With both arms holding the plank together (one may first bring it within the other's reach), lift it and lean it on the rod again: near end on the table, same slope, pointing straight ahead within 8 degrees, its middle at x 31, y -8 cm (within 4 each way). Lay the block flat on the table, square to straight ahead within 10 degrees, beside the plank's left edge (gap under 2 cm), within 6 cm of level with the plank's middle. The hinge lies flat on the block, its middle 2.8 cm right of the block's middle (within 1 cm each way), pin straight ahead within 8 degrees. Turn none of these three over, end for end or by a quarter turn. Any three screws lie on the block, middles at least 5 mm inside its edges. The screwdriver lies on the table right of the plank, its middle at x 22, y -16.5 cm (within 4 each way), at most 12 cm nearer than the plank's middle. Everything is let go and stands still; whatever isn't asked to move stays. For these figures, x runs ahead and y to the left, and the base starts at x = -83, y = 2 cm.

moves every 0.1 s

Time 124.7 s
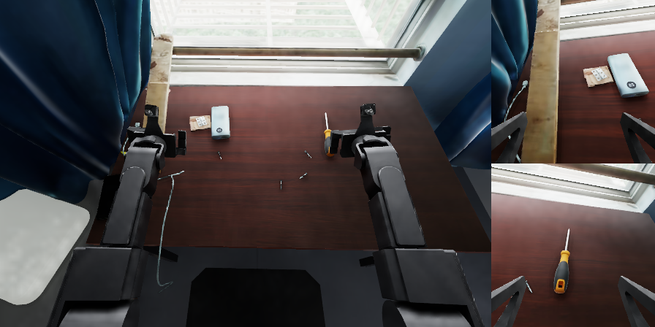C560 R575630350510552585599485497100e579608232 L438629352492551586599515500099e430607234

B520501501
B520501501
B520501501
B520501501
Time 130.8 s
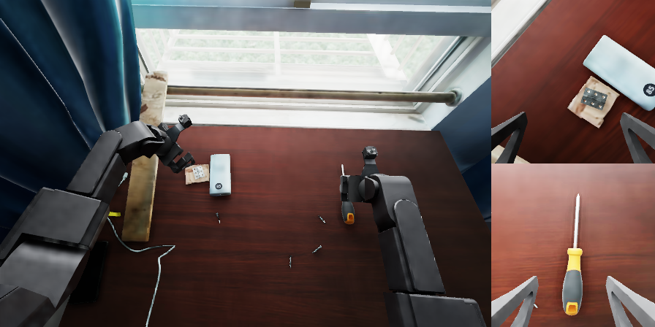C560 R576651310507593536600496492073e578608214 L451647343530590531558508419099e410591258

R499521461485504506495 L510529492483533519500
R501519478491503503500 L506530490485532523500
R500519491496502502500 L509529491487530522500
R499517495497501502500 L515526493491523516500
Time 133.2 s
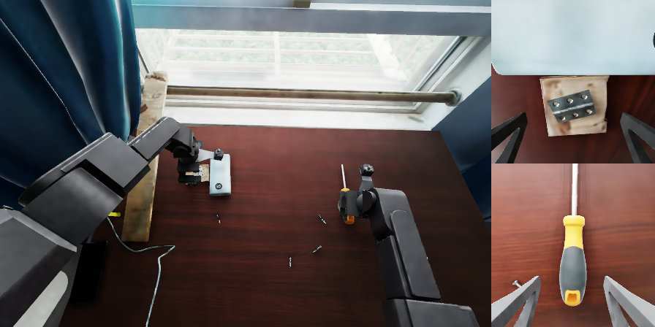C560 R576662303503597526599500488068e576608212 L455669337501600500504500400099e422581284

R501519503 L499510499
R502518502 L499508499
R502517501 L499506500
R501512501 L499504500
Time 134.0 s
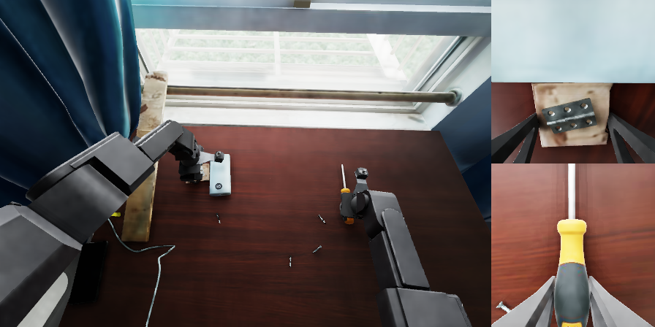C560 R577670305503597525599501486035e576609215 L455672338501600500505500400072e425581286

R499500500500499499486 L500502498499500499489
R500500499500499499487 L499502498499500500489
R500500499500499499487 L499502498500500501489
R500496499 L498499497
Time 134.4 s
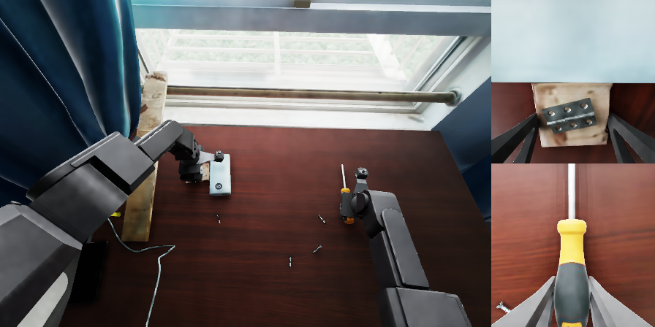C560 R577670305503597525599500486035e576609215 L454672338500600500505500400072e425580286

R500492499 L498495499
R498487499500495499490 L499490499
R496482500502491499490 L497485499
R491487496502477499490 L499479500
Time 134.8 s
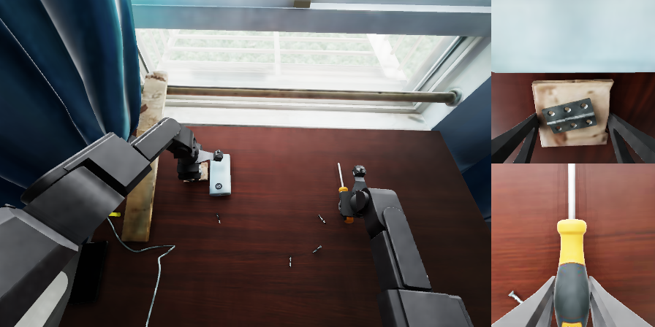C560 R574666305500597525600501496035e578608214 L453668337498600499504499400072e423581284

R489494491501466499490 L503477500
R493502489500466498490 L514478500501500497490
R492505490501468498490 L521479500501500497490
R493506492500479499490 L533484498501502496490
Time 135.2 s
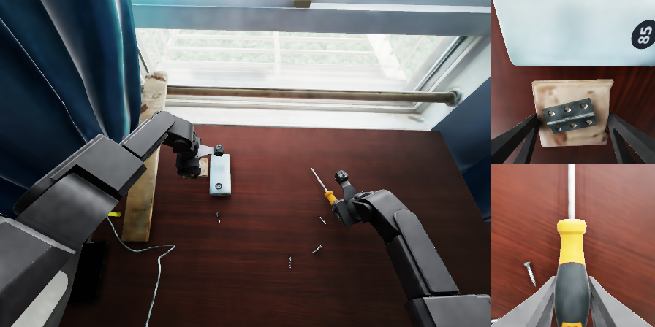C560 R568666301490597524591500541035e590604214 L456661337497600499505499400072e421583281

R499506494498490499490 L543489496501503496490
R501502499500497500490 L556493494501503496490
L560495493501503496490
R502498500 L561497492500503496490
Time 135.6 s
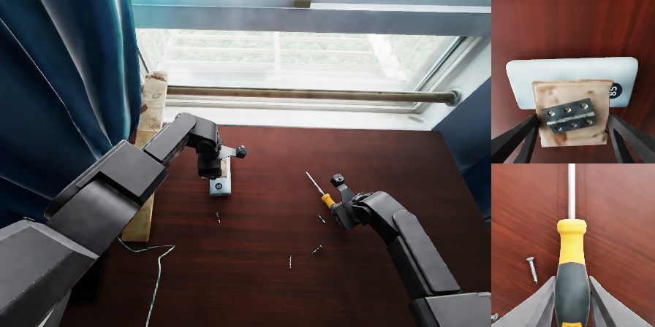C560 R568668300489597523589500545035e592604215 L474659334498600500501500400072e430587281

R502498500 L559498492500503497490
R502499500 L558500491500503497490
L556503490499503498490
L550508489499503499490
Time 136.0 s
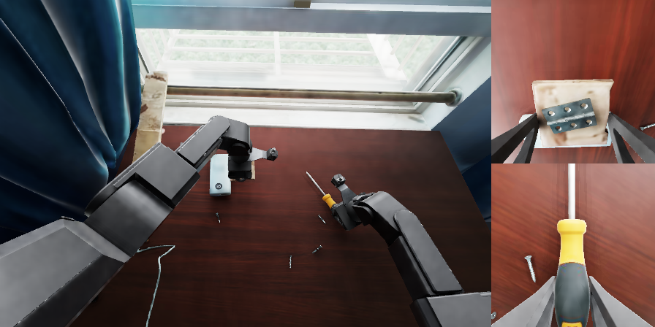C560 R568668300489597523589500546035e593603215 L497658332501600501497501400072e443590282

L544512490499503500490
L533513493
L526516494
L515514500499501500490
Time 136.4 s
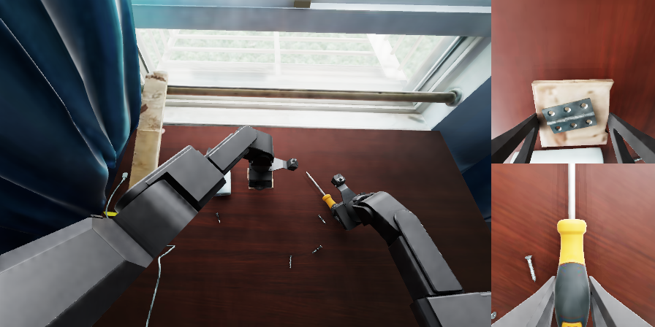C560 R568668300489597523589500546035e593603215 L510665327501600499495499400072e454590283

L509512501
L501510503
L499509501
L499506502
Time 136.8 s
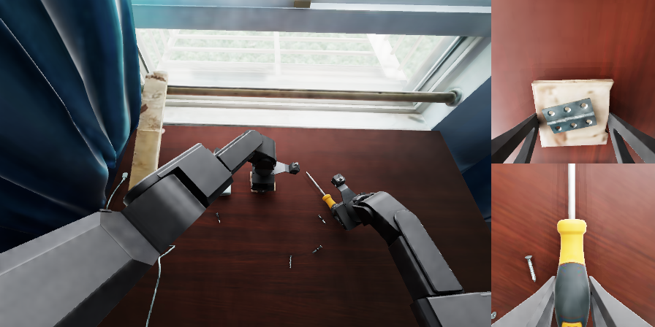C560 R568668300489597523589500546035e593603215 L511670327501600498495498400072e458588285

L500502503
L501499504
L502497504
L502497504
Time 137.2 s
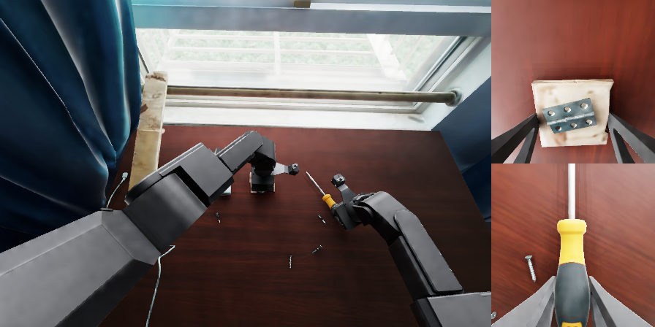C560 R568668300489597523589500546035e593603215 L511670327501600498495498400072e458588286

L501497504
L501497504
L501498503
L501498502
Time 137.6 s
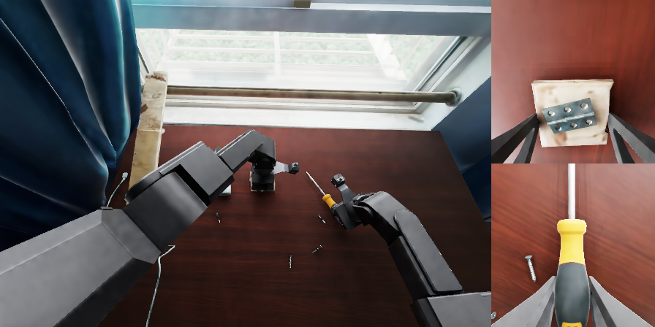C560 R568668300489597523589500546035e593603215 L511670328501600499495499400072e459588286

hold
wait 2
R500501500 L500502500
R500503500 L500504500
R500505500 L499505500
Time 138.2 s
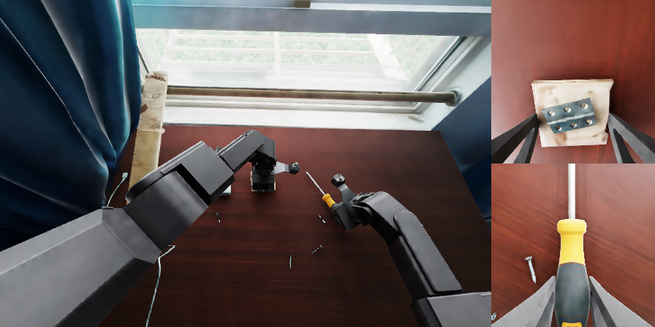C560 R568668300488597523589500546035e593603215 L512671328501600499494499400072e459587286

R500506500 L498505500
R501505500 L498505500
R501504501 L498504500
R500502502500500499527 L498503500500500501519
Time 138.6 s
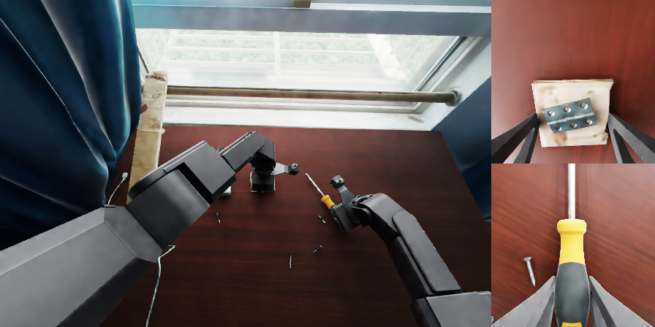C560 R568670300488597523589501546037e593603215 L511672328501600499494499400074e460587287

R501501502500500499527 L499501500500500501519
R500496501500499499521 L499497500500500501514
R501491500 L499494500
R500480500 L501488500500497499500
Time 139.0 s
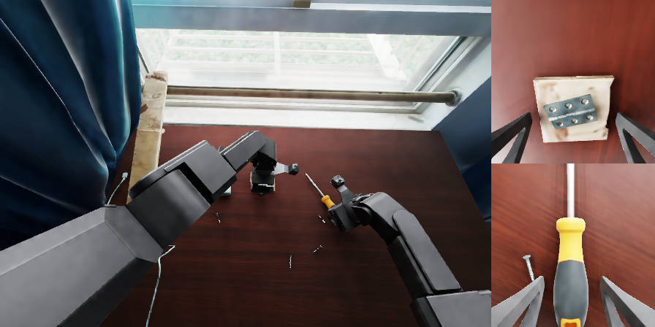C560 R568668300489597521589500546060e594603216 L511670329498600500494500400089e460587287

R499469501501498500500 L503484499500495498500
R495467496501487499500 L503492499500487497475e490508491
R495471490501478497500 L502502496499479497475e494510489
R492479482500467495491 L496510496499483500483
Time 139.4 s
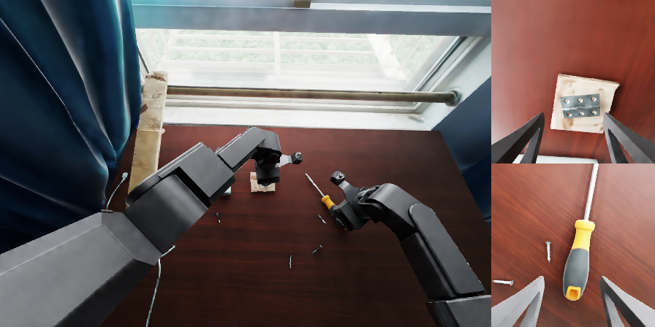C560 R566657297486597517575499566059e600600216 L513666331500600502514502401062e459589285

R482484476499458495491 L500513493498487499500
R480490476501456493489 L500511493498492499500
R481491481504455493495 L501509492497497499500
R481499478503454492491 L500507492
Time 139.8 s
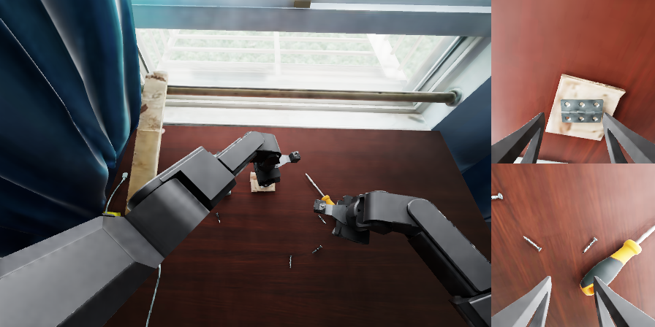C560 R558654286486599508520495598044e610593224 L513668331500600502522502402061e459590283

R481503478502455491494 L499506494
R481510479501457491491 L499504495
R480515479499457491495 L500503496
R484519483498466492495 L500503496
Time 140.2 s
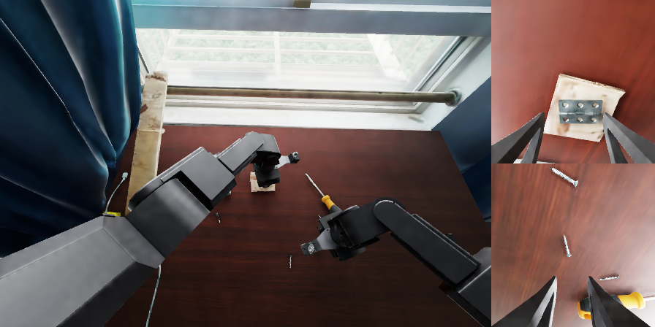C560 R552659277496600502459497591033e611591236 L512669330500600501523501403061e459590283

R487521489499476494500e492496537 L500503496
R492521494499487496500e494496527 L500502497e497498503
R499520498500495497500 L500501498e497497504
R501515502 L495501502502502502500
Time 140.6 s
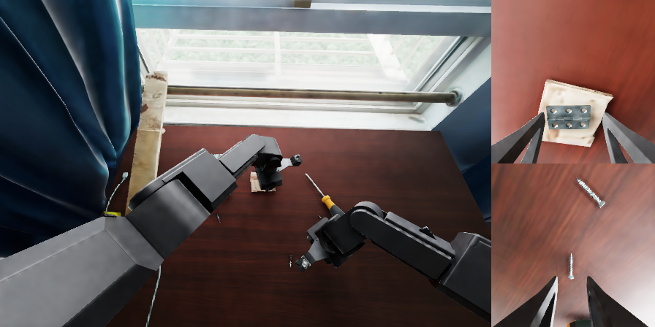C560 R549666274499600500444500583031e610590245 L514670328501600498523498403061e460590283

R500511501 L495500504
R499506502 L496499503
R498502503 L498499502
R497501503e498499505
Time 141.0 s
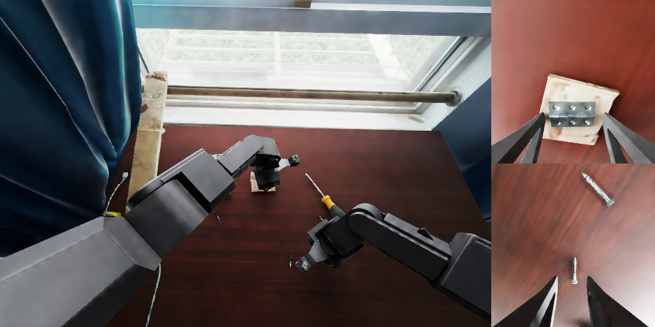C560 R550668274500600500444500583031e610590245 L513670328500600499523499403061e459590283

R497501503 L501498501
R498500502 L501498502
R498501502 L502498501
hold
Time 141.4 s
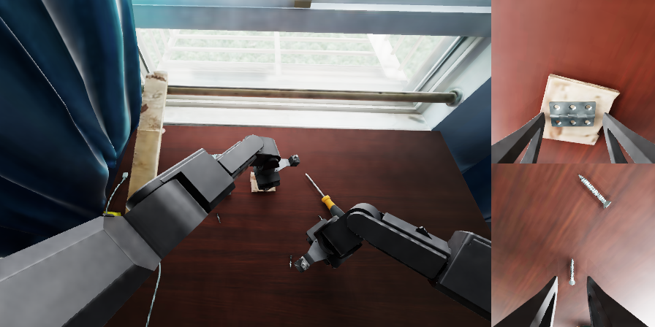C560 R549668274500600500444500583031e609590246 L513670328500600500523500403061e459590284

hold
hold
hold
hold
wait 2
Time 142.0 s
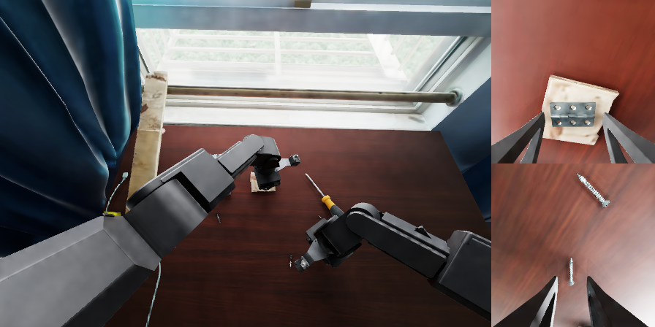C560 R549668275500600500444500583031e609590247 L513670329501600500523500403061e459590284

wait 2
R499502499 L500501501500499500500
R498505497 L501503501
R498507497 L501504500
R498507495 L500506499
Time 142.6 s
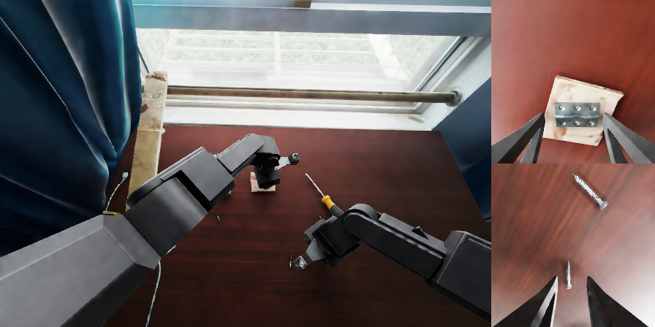C560 R548670275500600501444499583031e609590247 L513670330501600500524500403061e459589284

R500506496 L500505498
R501506496 L501503498
R501504497 L502502498499500501479
R500502497 L502502498499500501479
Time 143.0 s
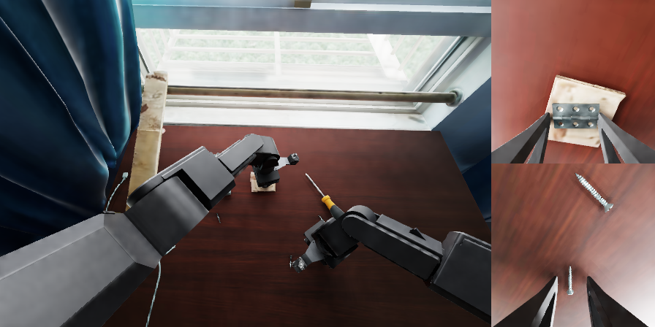C560 R549671274500600501444499583031e608590247 L513671330501600500524500403047e459589285

R499501498 L502502498499500500490
R499501498 L501502498500500500495
R500501498 L501502498500500500495
R501500498 L501502497499500500495
L501498498499500500505
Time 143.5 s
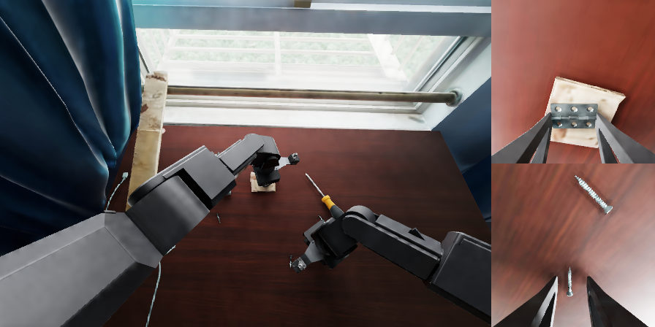C560 R548671274500600501444500583031e608591247 L513671330501600500524500403045e460589285

L501496498
L503491499500504500500
L506487500501508499500
L510490501501515498500e500488513
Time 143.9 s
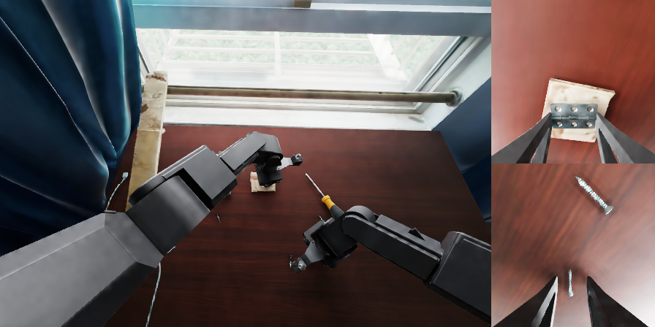C560 R548671274500600501444500583031e608591247 L516668328501600498515498401045e460588285

L513496500501522499500e508481519
L503500505502517502500
L498504505501509503500
L500506499500505502500
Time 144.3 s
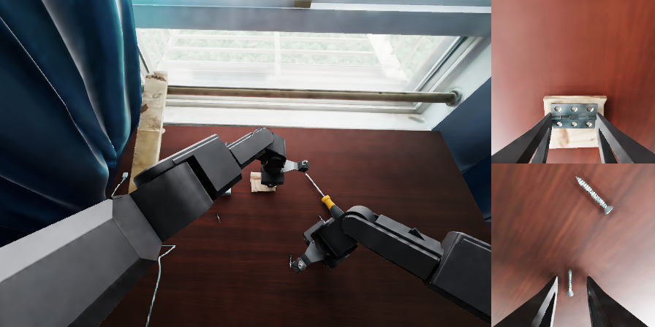C560 R548671274500600501444500583031e608591247 L518669328502600499495499400045e463583290

L498504500
L497500503
L497499504
L498499504
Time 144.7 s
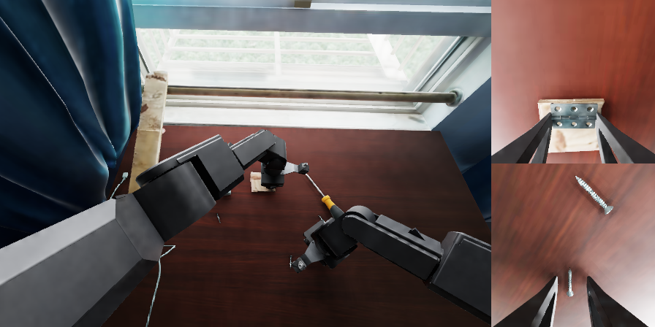C560 R548671274500600501444500583031e608591247 L518670327501600498495499400045e465583290

L498498503
L499498503
L500498502
L499499502
hold
L498500501
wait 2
R500501500
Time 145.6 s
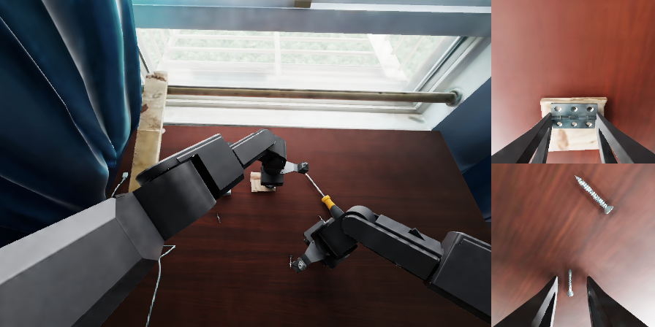C560 R548671274500600501444500583031e608591247 L518670328500600499494499400045e465582291

R500502500
R500503499
R500503500
R501502500
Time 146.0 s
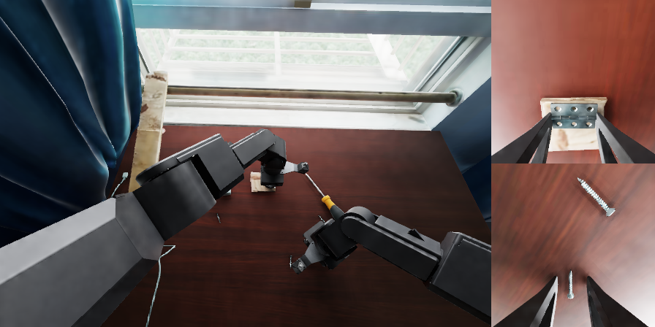C560 R548672274500600501444499583031e608591247 L518670328500600499494499400045e465582291

R501502500
R501501500499500500470 L501499500500500500514
R501501500499500500470 L501500500500500500513
R501501501500500499484 L501500500500500499509
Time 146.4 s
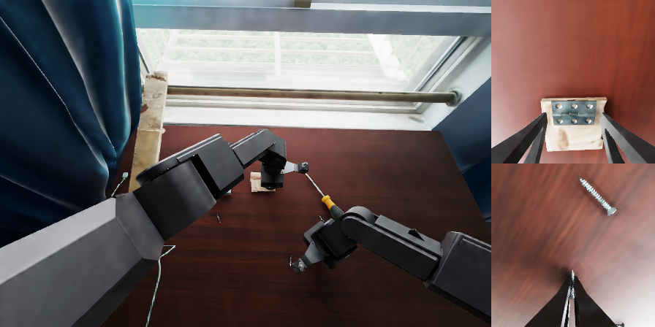C560 R548672274500600501444500583004e608591247 L518670328500600499494499400056e465582291

R499498502
hold
R498499500
R498494500 L500495500
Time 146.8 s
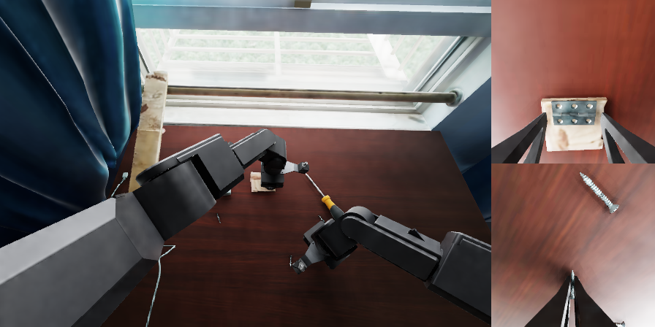C560 R549672274502600501443500582004e608590247 L518669328500600500494500400057e464583290

R498488501 L500490500
R503481507500503502497 L491483496500493499500
R507475515500505503497 L483479491499486498500
R518479532501511501497 L466484480499475496495
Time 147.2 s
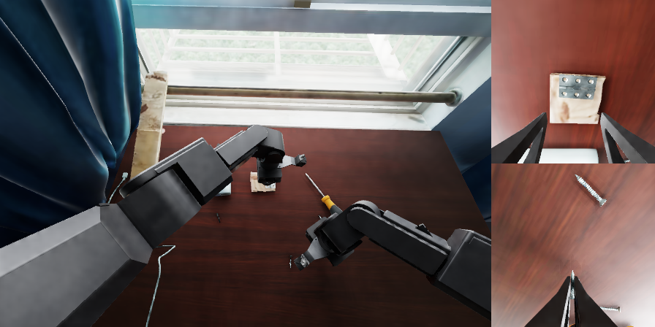C560 R550666276500600499447501584004e609589248 L512661328497600500508501400056e454588285

R522484548502516500497 L455488474499465496495
R508488563501520501497e492495526 L451492469501460495492e448533440
R497493568501521500497e480500533 L452493470501458496500e457526441
R475496565501519500497 L457494470501459498493
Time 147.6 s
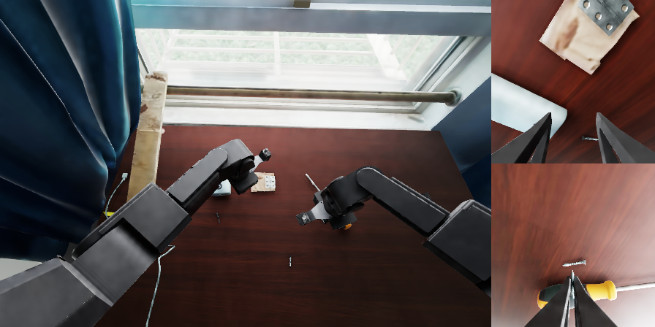C560 R554662298503600501468500595004e606588256 L491659319498600500563501423046e436600263

R459497556499519503497 L464496470501456497500
R451497549499517503497 L474499467501456497493
R451496546499516502497 L479501467500456498495
R447496542499514502497 L491505468500458497492e517513455
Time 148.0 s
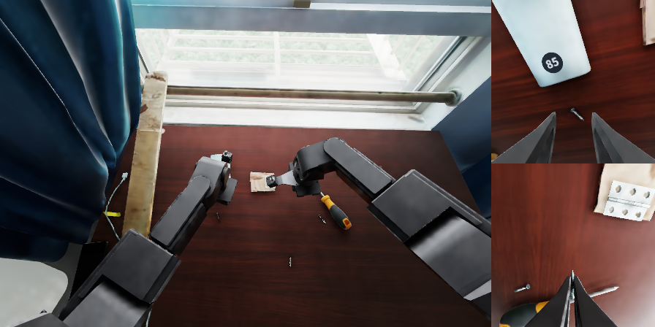C560 R536661318503600501490499599004e587592269 L478659308498600500598502478036e435607242

R445496538499513502497 L498508469500458496495e524511460
R444497532499511502497 L498513474500468498500
R447498527499509501497 L500518479499477498500
R459503520498507501497 L501519488498488499500
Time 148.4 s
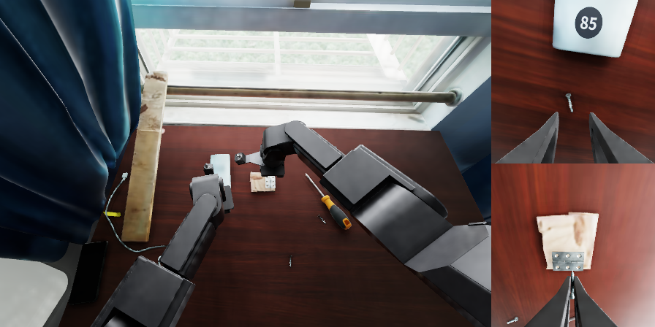C560 R514659331501600501503499600004e568589280 L477663301500600503598499520032e443610231

R467507515498506501497 L500521492498496500500
R486513508499504499497 L498519492497498500500
R497517501 L500515491496499499500e496499501
R501515498 L502510493497499498500e495499502
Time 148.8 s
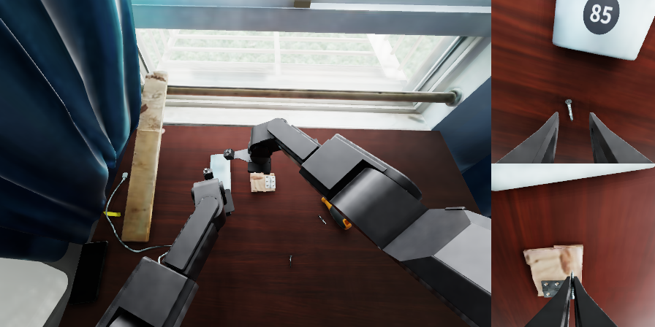C560 R508664334500600501507499600004e559586285 L477668300501600502597499522032e444611231

R501510499 L500507495
R497502502 L497504497
R496498503 L498504497
R497498502 L498504497
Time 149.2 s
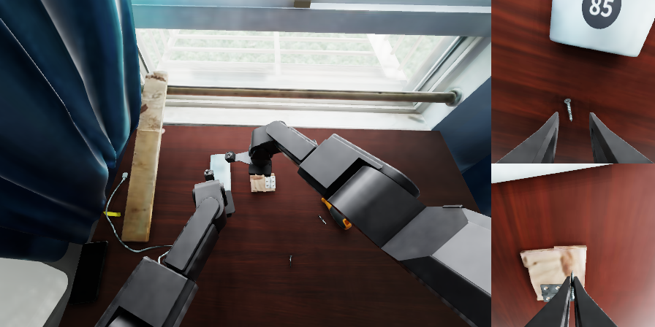C560 R509666334501600500508500600004e558585286 L477668299501600501597499522032e444611231

R497498501 L498503497
R497498501 L498503498
R497498501 L499502499
R497498501
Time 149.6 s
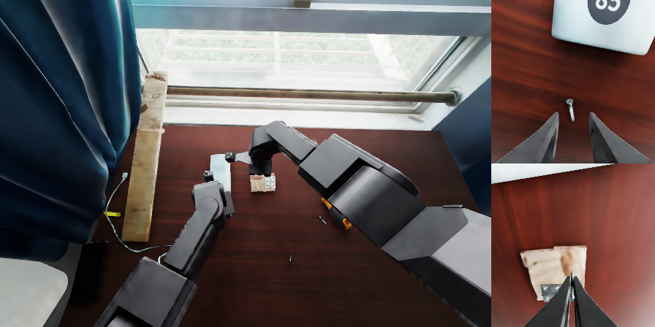C560 R509666334501600500508500600004e558585286 L477669299501600500597499522032e443611231

R497498502
R497498502
R499499501
hold
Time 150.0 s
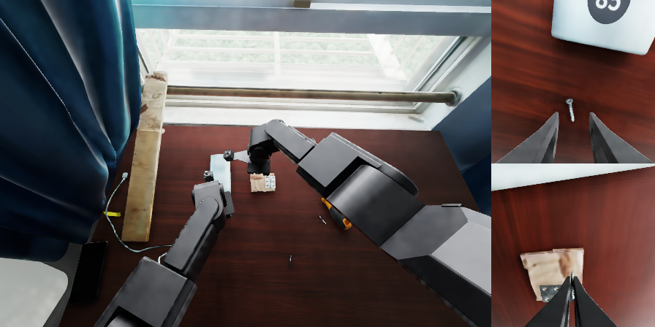C560 R508665335500600500508500600004e557585286 L477669299501600500597499523032e443611231

R502502499
R502502499
R502502499
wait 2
R500503499
R500506498
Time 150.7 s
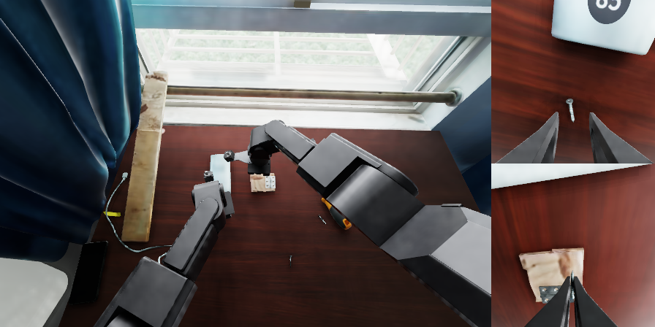C560 R508666334500600500508499600004e557585286 L477669299501600500597499523032e443611231

R499509497 L499502500500499500500
R497509497 L499506500500498500500
R496506498 L499507499
R497503500 L500507498500498500500e497499503
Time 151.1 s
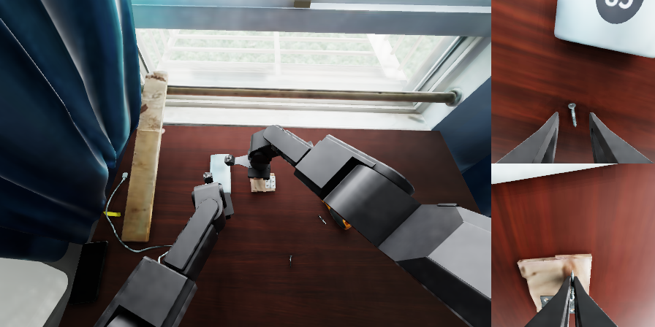C560 R508670333500600500508500600004e555585287 L476671299501600500597499525032e443610231

R498502503 L500505500e496499504
R498501503 L499504500
R498500501500500500514 L500502500500500500468
R499500500499500500512 L502501499499500500468
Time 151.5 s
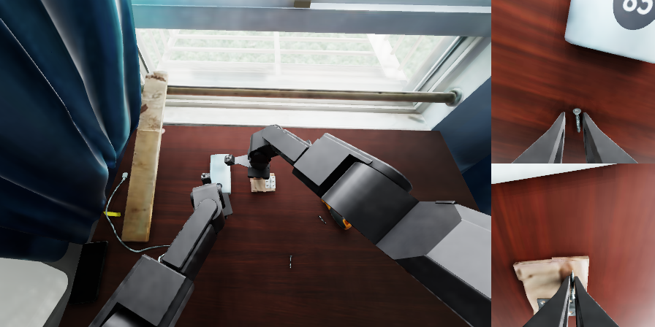C560 R508670334500600500508500600010e554584288 L475672299500600501597500526012e442610232

R499500500499500500510 L504501499499500499482
R499500500 L503501498
L503501497
L503501497
R499495500 L503496498501500499496
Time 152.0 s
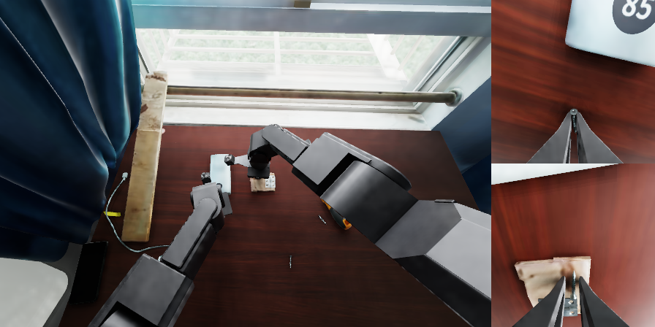C560 R508670334501600499508500600015e555584287 L475672299500600501597500526005e441610232

R499490500 L503490498502500499496
R504483494501496502500 L499479505506508499496
R510479487501492503500 L494470509509516499496
R530487473501485503500e553516478 L482470518511528502496
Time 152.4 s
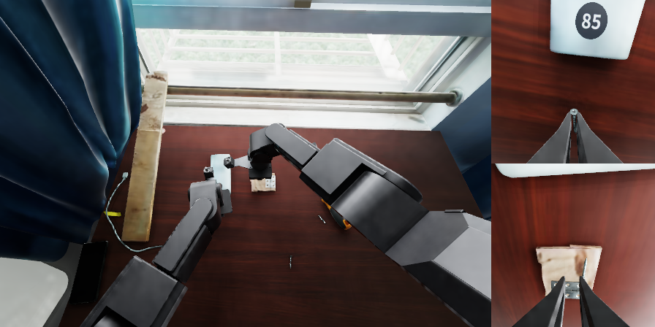C560 R510665329502600499498501600015e562587283 L475665302503600507600496509005e436608233

R538491464501478503500e560511477 L476473525511539504496
R542494453502470501506 L479479530508545506496e440473539
R535495446501468502506 L483481539508546507496e448469551
R526494442502464502506 L503488538506547508496
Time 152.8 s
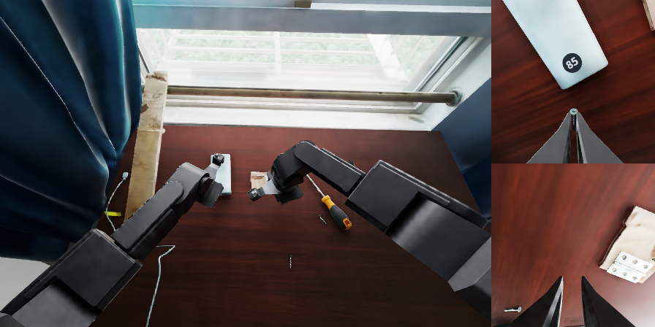C560 R526664309501600499458502591021e583589275 L470658313505599515583504445005e417599248

R524493441502463501500 L519499530501545508496
R517493436501461501506 L544503525497545506496
R510494432500460502500 L554502527496542505496
R500494432500461502505 L563503526495538504496
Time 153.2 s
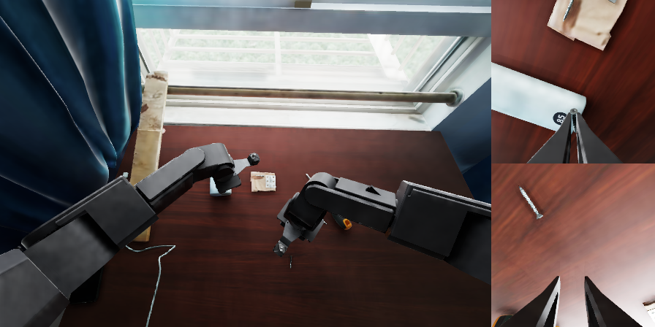C560 R533664284501600500418501557027e595585272 L488658322506599508532506405005e425591272

R495492437500462501500e500485517 L561505523494535506496
R490496453500471502500e490489520 L547511517495528507496
R491502468501479501500 L534514516496521507496
R495509483500489501500 L514519508497512506496
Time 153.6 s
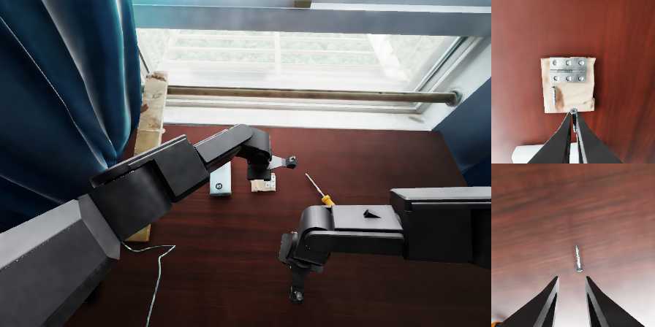C560 R531665267501600500403501524028e593582277 L510661328504600500494500400005e447583291

R493512491499495501500 L499521506499504505496
R499509502 L493517502500501503496
R501508504 L492512500500500503496
R500504503 L497504502
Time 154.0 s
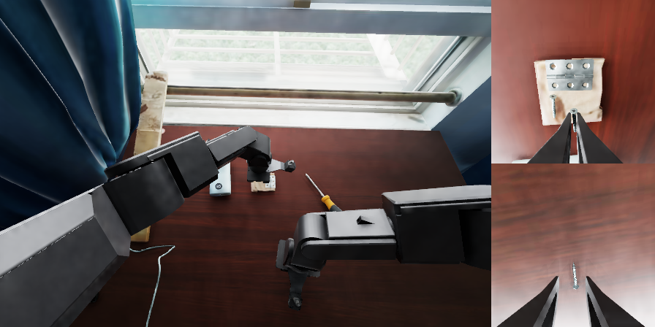C560 R530669265500600500402501521028e590583278 L508667328501600498493498400005e452581293

R500501503
R498499502 L502499501
R498499502 L501499502
R498499502 L501499502
